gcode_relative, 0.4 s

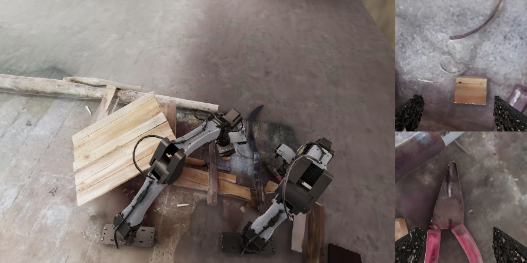R 309 -389 55, 28 30 -91, 79 -62 4, 64. L 384 -146 56, 11 -25 -96, -96 -29 -3, 68. Camera -144 -28 977, 55 2 -83, 6 -100 2

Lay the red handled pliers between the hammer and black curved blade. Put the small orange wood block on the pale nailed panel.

T1 G91 G1 X-0.3 Y0.3 Z-0.4
T2 G91 G1 X-0.5 Y-0.3 Z-0.1 A-0.1 B0.1 C-0.1 S67.9
